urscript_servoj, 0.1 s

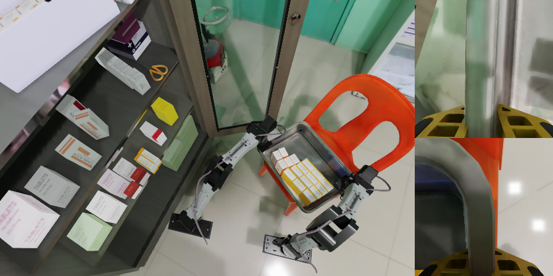R joints -34 102 71 -49 0 15, 299 -431 65, 17 -10 -98, -75 -66 -6, 7. L joints -30 142 129 -61 5 17, 466 -56 51, 20 -21 -96, -74 -68 -1, 12. Camera -34 -8 1257, 36 19 -91, 22 -97 -11
servoj([-0.6013, 1.7735, 1.2427, -0.8477, -0.0024, 0.2561]) # right
rq_move(237) # right
servoj([-0.5296, 2.4728, 2.2535, -1.0681, 0.0859, 0.2927]) # left
rq_move(222) # left

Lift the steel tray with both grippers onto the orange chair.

servoj([-0.6016, 1.7711, 1.2534, -0.8274, 0.0400, 0.2530]) # right
rq_move(255) # right
servoj([-0.5629, 2.4672, 2.2556, -1.0130, -0.0238, 0.2744]) # left
rq_move(255) # left
